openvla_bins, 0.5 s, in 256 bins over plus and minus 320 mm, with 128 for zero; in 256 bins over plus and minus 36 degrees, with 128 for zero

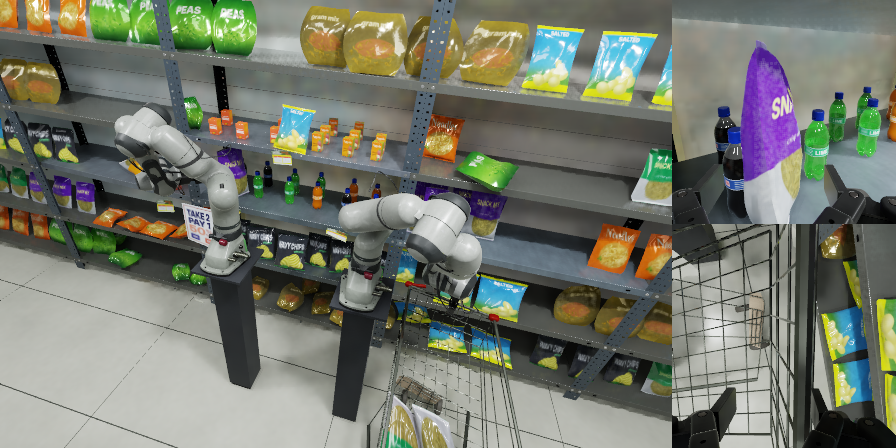R 505 367 1511, 3 71 70, 47 -63 62, 64. L -674 -265 1840, 72 -22 66, 68 44 -59, 83. Camera 1415, 6 -83 -56

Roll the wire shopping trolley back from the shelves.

124 139 111 128 128 128 185 128 128 128 128 128 128 242
